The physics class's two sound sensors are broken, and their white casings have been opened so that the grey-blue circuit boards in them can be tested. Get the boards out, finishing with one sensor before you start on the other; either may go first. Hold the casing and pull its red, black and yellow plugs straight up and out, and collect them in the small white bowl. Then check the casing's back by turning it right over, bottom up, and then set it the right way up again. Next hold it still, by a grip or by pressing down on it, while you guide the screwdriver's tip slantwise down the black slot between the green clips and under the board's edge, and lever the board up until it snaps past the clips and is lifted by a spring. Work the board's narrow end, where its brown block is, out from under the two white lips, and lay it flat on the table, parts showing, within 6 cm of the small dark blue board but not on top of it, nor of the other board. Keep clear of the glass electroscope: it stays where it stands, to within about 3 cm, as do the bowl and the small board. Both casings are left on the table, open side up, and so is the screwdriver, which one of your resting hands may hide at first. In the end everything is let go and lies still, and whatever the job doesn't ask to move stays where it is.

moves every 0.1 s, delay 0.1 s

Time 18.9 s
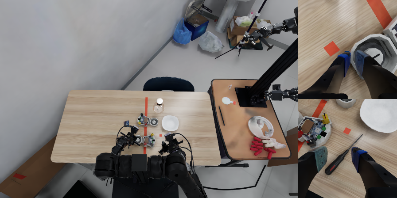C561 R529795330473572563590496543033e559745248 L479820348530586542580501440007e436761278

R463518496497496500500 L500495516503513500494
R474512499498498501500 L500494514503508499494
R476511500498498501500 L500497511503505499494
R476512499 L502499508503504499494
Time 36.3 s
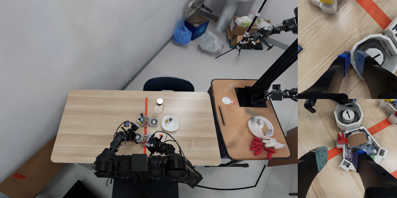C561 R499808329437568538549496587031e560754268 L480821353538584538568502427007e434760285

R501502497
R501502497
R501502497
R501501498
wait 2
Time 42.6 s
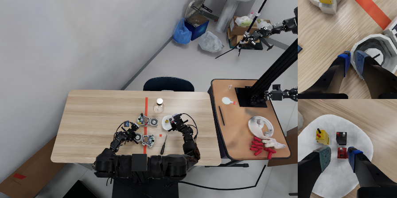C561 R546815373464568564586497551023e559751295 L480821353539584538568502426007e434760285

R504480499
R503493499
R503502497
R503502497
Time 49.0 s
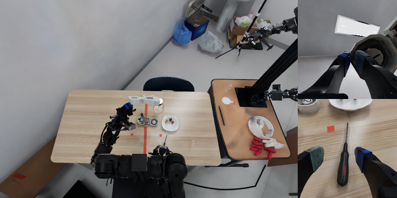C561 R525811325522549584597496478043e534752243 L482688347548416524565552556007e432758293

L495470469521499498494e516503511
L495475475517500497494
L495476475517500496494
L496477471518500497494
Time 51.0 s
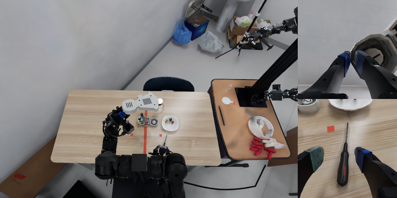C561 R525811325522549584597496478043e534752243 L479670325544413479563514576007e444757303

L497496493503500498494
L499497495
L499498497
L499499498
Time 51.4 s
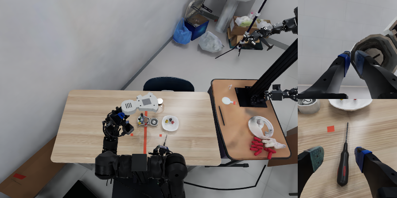C561 R525811325522549584597496478043e534752243 L479670324543413477564511576007e445758303

hold
hold
hold
hold
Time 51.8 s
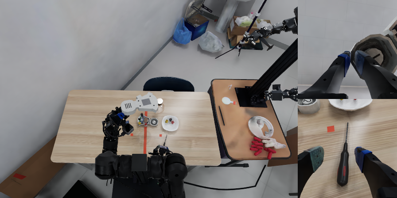C561 R525811325522549584597496478043e534752243 L478669323543413477564511576007e445758303

R501506501 L499504505497501500494
R502512503 L498508509494501500494
R505524506500499500500 L494515519487501498494
R506532508 L492522528481501498494
R506529505 L490526532478501497494
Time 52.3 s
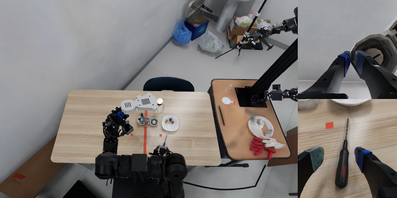C561 R526817326520549585598496479043e533754246 L477672327541410484565517574007e445759300

R502520504 L490528532478501498494
R500509502501500499460 L490529531478502498494
R500503501500500500460 L491530530478502498494
R500500501500500500470e507501503 L494520518487501498494
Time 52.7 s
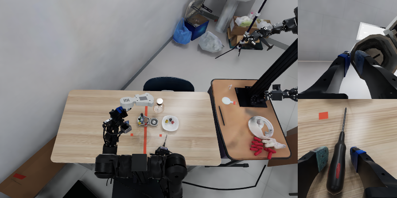C561 R527824327521548585598495479025e532757251 L474682339538408510568535565007e444762291

R501490502500500500482e511498498 L494521516487500498494
R499479504500499499482 L492525520484501498494
R499481503501499500482 L494520516487501499494
R495478501499495499490 L495520514488500499494
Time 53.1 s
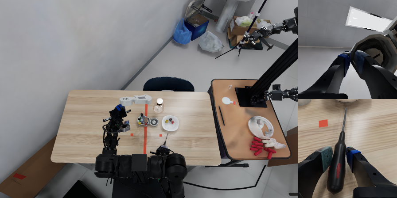C561 R528819329522548585597496477019e535756250 L471690347536411527569545556007e444763286

R493472501497491497490 L493522514487501498494
R492466504500491497490 L493523514487501498494
R490475502498488495490e511492491 L493527516485501499494
R486483500496484494490e510493493 L492531517482501498494
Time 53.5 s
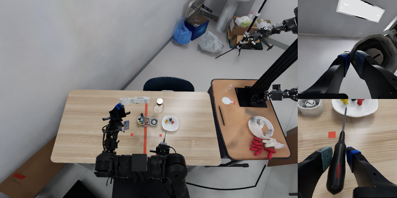C561 R526809330515550586599491488019e540754247 L469697352534416542571552547007e443763281

R492490499497490496490 L493523512487500499494
R494492500498489495490 L494525510487500499494
R489493499496485494490 L492530512485501498494
R490493500497488495490e506497499 L493525510488501498494
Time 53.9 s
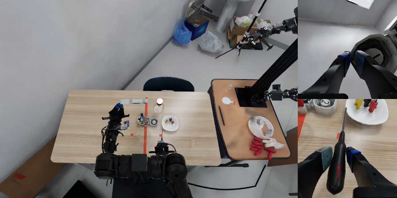C561 R523806330504554584599484506019e544752246 L466707358532425557573558536007e442763277

R489493501498488496490e505498500 L493526508487501498494
R489495501496486495490 L492530509485501498494e491497487
R493496500497489495490 L494525507488500499494
R491494502499488495490 L495527506487501499494
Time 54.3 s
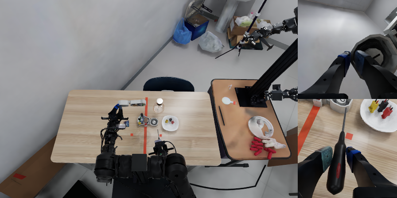C561 R519804330493558581595478524019e548751247 L463717363530436571575562524007e440762273

R487494501497484494490 L493532506485501498494
R490494502498488495490 L494526504488501499494
R490493503499488495490 L493527504487500498494
R487495501497485494490 L491531504485500497494
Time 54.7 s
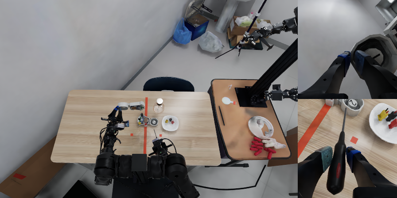C561 R516802331484562576588473540019e552751250 L460728366529449581577563512007e439762269

R490495501498488496490 L493525502489501498494
R490494502499488496490 L493527501488501499494
R488495500497485494490 L491532501485500498494
R490494502498488495490 L492526500488500499494
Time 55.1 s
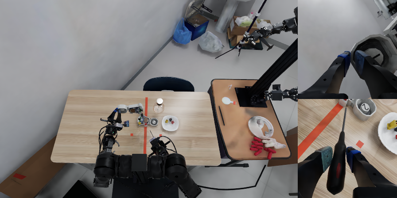C561 R513801331475568569577470556019e556751254 L457739367527464589579561501007e438761266

R490493503498488495490 L492527499488500498494
R488495501497485494490 L490531498486500497494
R490494502499488496490 L492526498488500498494
R491494503499488495490 L492527496488501498494
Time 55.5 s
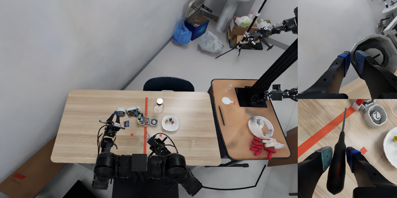C561 R509800331469572561564468570019e558752259 L454751368525481595581558490007e437760263

R489495500496485494490 L490530494486501497494
R490494502498488496490 L491525495488500499494
R491494504499488495490 L491526493488500499494
R489496501497485494490 L489529491486500497494
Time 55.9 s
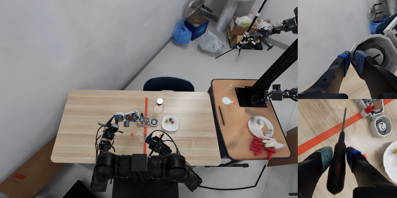C561 R506798332464577552549468581019e559754265 L450762367525498597583553480007e435758261

R491495502499488496490 L490524492488500498494
R491495503499489495490 L490525490488500498494
R489496500496486494490 L489528487486500497494
R490495503498488496490 L489523489489500498494
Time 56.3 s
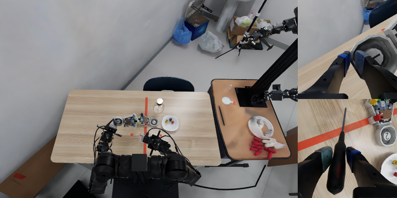C561 R503797332461582541531469590019e559755272 L446772364524514596585545472007e434757259

R491494504499488495490 L490523486488500498494
R490496501497486494490 L488526483486500497494
R489495502498488496490e504495530 L489521485489500498494
R490496503499489495490e505492534 L489522481488500498494
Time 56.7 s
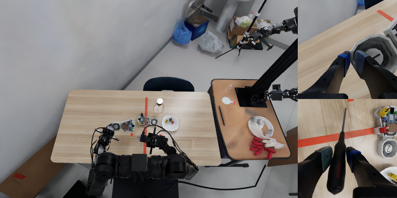C561 R499795333460586530513472595019e557756280 L442782359524531592587537466007e432755256

R493497503498486493490 L489523477486499497494
R494496504499488494490 L489520480488499498494
R492495504499488495490 L490519477488500498494
R490496500497487494490e497489532 L488520474487500497494e487486490
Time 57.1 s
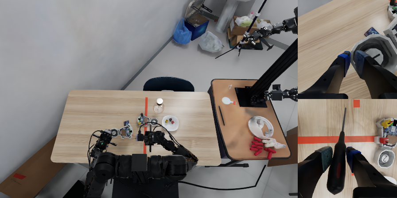C561 R496794334462590521495476597019e557754291 L438791351523546586588527461007e430752253

R491496502498488495490e499486533 L488519474488500497494e486486491
R495497505500490495490 L489522473486500498494
R497498504500492495490 L489524473485499498494
R496499501499494497490 L490519479488499499494
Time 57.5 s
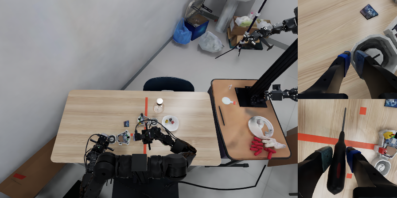C561 R493792334465593512479480596019e556750301 L433800341524560576590516459007e427748250

R498499501500497499490e504487515 L493521484487498499494e489494503
Re508485515 L496524488485497499494e488497508
R504501501 L498519492489499501494
R503501501 L500514498491500500494
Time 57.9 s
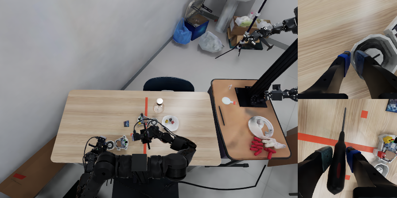C561 R492792335465593510475481595019e556747305 L430810334521574564592508461007e424747251

L500514500491499500494
Re505489509 L500514502492498501494
Re505488510 L501511503494498500494
R502500502 L502505503
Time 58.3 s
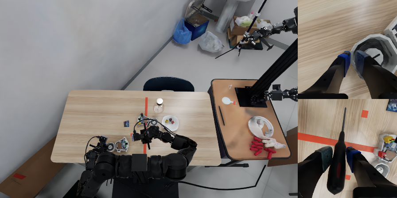C561 R492792334465593509475481595019e557746307 L429816333518582554593504462007e424749254

L502505502
L502506501499500499494
L501508500
L501507502499500500494
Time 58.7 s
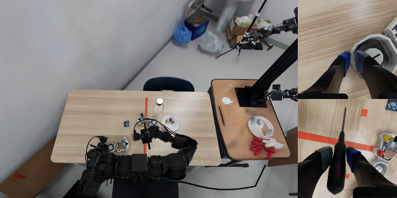C561 R492792335466593510475481595019e557744308 L429819333518584552593503463007e424750256

L501507502
L502505502499500500494
L501503501
L501502499
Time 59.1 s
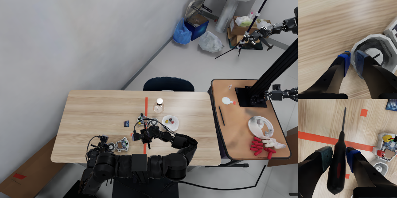C561 R492792335466593510475481595019e557744308 L429821334518584551593503464007e424751257

L501502498
L501502498
L501502498
L501502498
L501502498
L501502498
R494503500 L500502498
R488506500499499500490 L500502498
R482508499498498500490 L500502498
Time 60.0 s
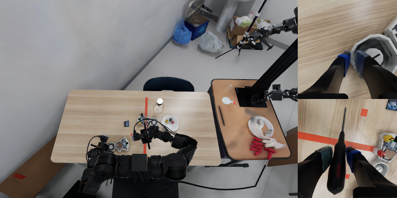C561 R491793335466594510475481595019e557744308 L429821334517584551593503464007e424751257

R482508500 L500502498
R484507500499499500490 L500502498
R487505500 L500502498
R490503500499499500490 L500502498
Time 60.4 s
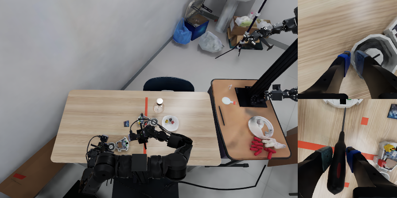C561 R486796335466594507474483595019e551746310 L429821334517584552593503464007e424751257

R491503500 L500502498
R492503500499499500490 L500502498
R491503499 L500502497
R492503500 L500502497
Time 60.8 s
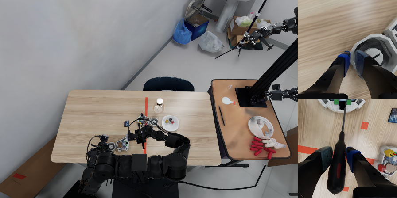C561 R483797335466594506474485595019e548747311 L429821334517584552593503464007e424751257

R492502500500498501490 L500502498
R495501500 L500502498
R497500500 L500502498
R498500499 L500502498
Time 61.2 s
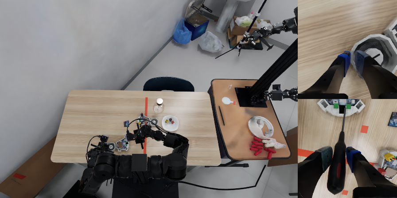C561 R481798335466594505473485595019e547747312 L429821334517584552593503464007e424751257

L500502497
L500502497
L500502498
hold
L500502498
L500502497
L500502497
R501503499 L500501498
R502506499499500501490
R504510497499500502490
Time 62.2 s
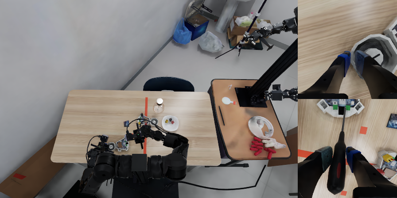C561 R480798335465593505472484595019e546747311 L429821334517584552593503464007e424751257

R506513496 L500501498
R504514496499500500490
R499512497
R496511498
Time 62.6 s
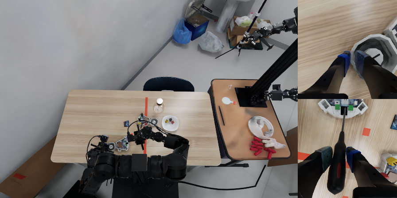C561 R481802335463593505472483594019e547748310 L429821334517584552593503464007e424751257

R493509498
R496506498499501502490
R500504499499501504490
R505505499499501507490
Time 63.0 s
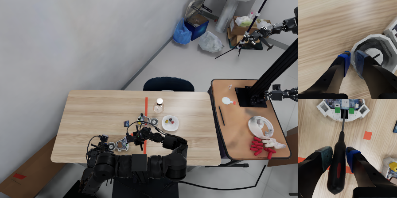C561 R479805334461592505472483594019e546749309 L429821334517584552593503464007e424751257

R507506500499501510490
R509507499499501511490
R509507499498501511490
R507506499498501509490
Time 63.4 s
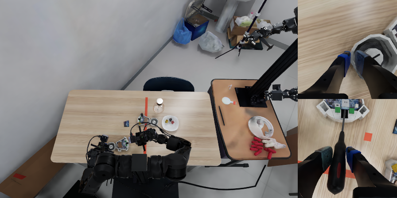C561 R481808334449586505474479594019e551749307 L429821334517584552593503464007e424751257

R505505500499501507490
R504504500499501506490
R504504501499502506490
R505505501499501509490
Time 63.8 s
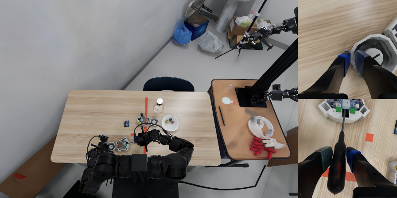C561 R482809334441580504476478594019e554749305 L429821334517584552593503464007e424751257

R506507500499501511490
R506508500499502512490
R507510500499502512490
R506510500499502512490e499507489
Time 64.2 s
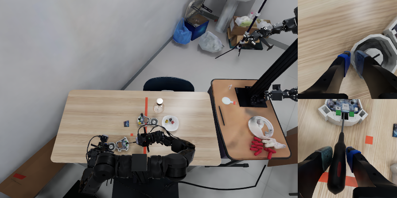C561 R482812334429570503479474594019e556749303 L429821334517584552593503464007e424751257

R506510500499501510490e496509490
R505510500498502507490
R505510500498502506490
R504509500499501508490
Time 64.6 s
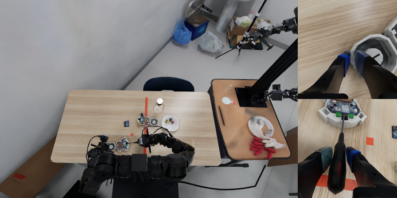C561 R483814334419558503484472595019e555751300 L429821334518584551593503464007e424751257

R504508501500501505490
R503507500500501502490
R502506500500501502490e495506494
R503505499e496505494
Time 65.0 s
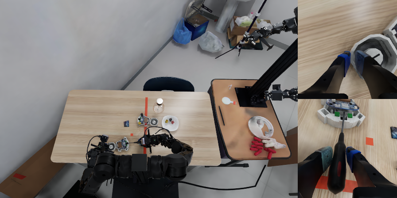C561 R483816334414551503486471595019e553752300 L429821334518584551593503464007e424751257

R503504500
R503504500
R503504500
R503504500
R503503500
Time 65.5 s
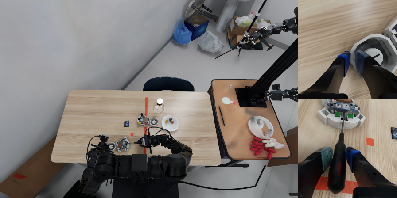C561 R483816334413550504488471595019e552753299 L429821334518584551593503464007e424751257

R503503500
R502503500
R502502500
R502502500
R501502500
R501502500
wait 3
R510498501
R519495501
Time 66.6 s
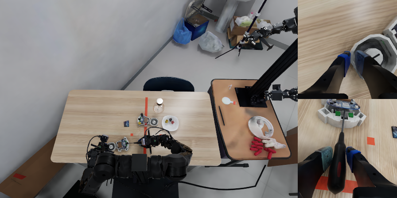C561 R484817334414550504488471595019e553753298 L429821334518584551593503464007e424751257

R528485502499505500490 L500500500500500500514
R529476502498510502490
R516479501499507504490 L500499502
R504475500499509507490 L501486507503501500492
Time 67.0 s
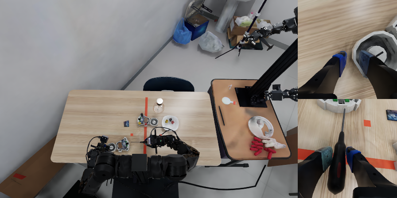C561 R496814334417555510494473596019e561750294 L429822333517585549593502464019e424751257

R501469501499515508490 L501477507503501500490
R509472499499519508490 L501469507503509499494
R515480497498519507490 L498466506503516500500
R520489496497518507490 L499472506503520501540
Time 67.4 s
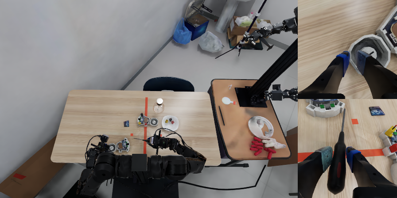C561 R500807334419552527516475596019e568747286 L431815332523585547590500456010e422748256

R523492497498519507490 L503478506503520501540e469476512
R525495498498519506490 L511485508504520500540e471478517
R523494497498519507490 L515491507503522501540
R524494498499519507490 L520495507502521500536
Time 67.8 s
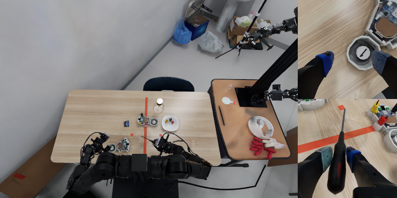C561 R511808332427551546542480589019e572743277 L435809331536584541576500434063e413741260

R524495498499519507490 L520495512504520500520
R525495499499519507490 L522495513504520499506e488494526
R524494499500520506490 L522495513504520499500e487493528
R525494499500520506490 L518495512504521500500
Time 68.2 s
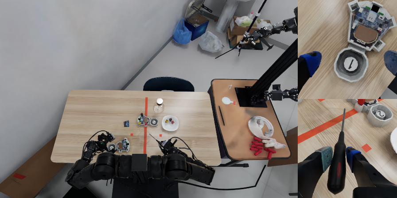C561 R522809330440550562565485575019e574740271 L444810330547583529554499416090e410741267

R524495499499519506490 L519494513504520499500
R526495500500519506490 L522494514504519499500
R526494501501520506490 L520494514504520500500
R527500500500520505490 L514493514504515500500
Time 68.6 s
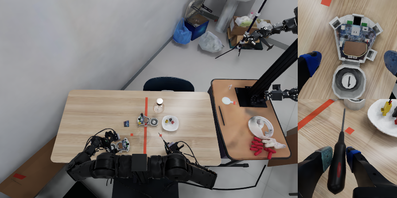C561 R533810328456550575583491555019e575738266 L453811330555582516529498404090e408740277

R527505501500520505490 L508492515505511500500
R517516502501514504490 L504493512504506500500
R506526503503507503490 L500494509503502500500
R501525505503504503490 L499494507e496490508
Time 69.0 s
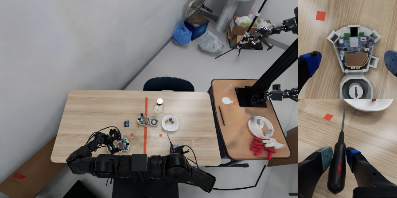C561 R542816326471552581593495536019e572740263 L457810331557582510516501401090e407737285

R498516509504503502490 L499495505e495489509
R496509509504501502490 L498495507
R495502508504501503518 L499494509
R497498506502501502518e494505498 L500496505
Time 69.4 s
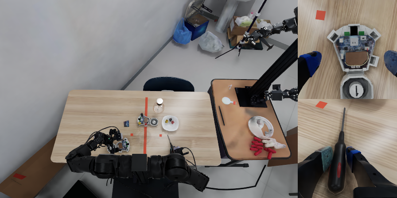C561 R543824326473550582594494534020e567747264 L457810331556582510516501401090e406735287

R497497505502501502515 L500498502
R498493507503502503500
R496494505503502503500
R497493506504501502500
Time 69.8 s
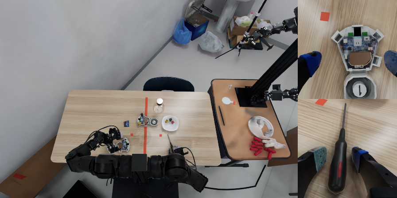C561 R543825326472551581594495535035e566748264 L456809333556582511516502401090e406735287

R497495504503501502500
R499490503
R499484503
R501479501
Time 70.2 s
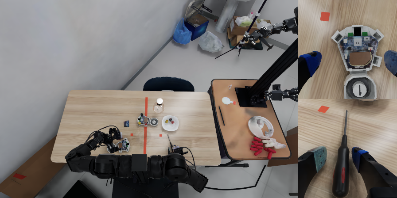C561 R541822328472548583594496534035e566747263 L456809333556582511516502401090e405735287

R502479499 Le498493507
R501482499 Le497492508
R501485499 L498499501
R501488499 L499498503
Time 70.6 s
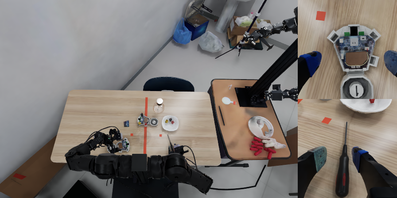C561 R541815328472548583594496534035e570742262 L457810332557582510515501401090e405733289

R501491499
R501493499
R502493500
R502492500
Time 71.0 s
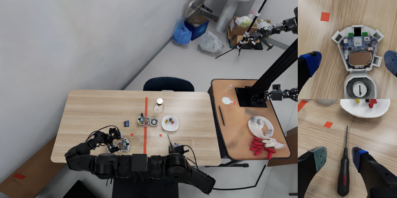C561 R541811328472548583594496534035e572740261 L456809333556582511516503401090e405733289

R502492500 Le499495505
R501494499 Le499495505
R501497500
hold
